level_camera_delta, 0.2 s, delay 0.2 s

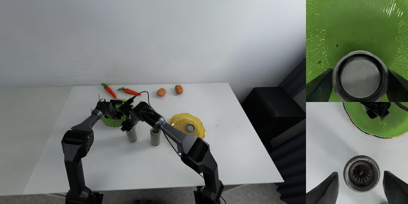R -128 654 390, -36 90 26, 60 1 80, 54. L -259 816 538, 4 95 31, 99 -1 -11, 60. Camera 854, 0 77 64, 100 0 0

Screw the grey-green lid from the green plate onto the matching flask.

R543433452495471527499 L535409451504486467459
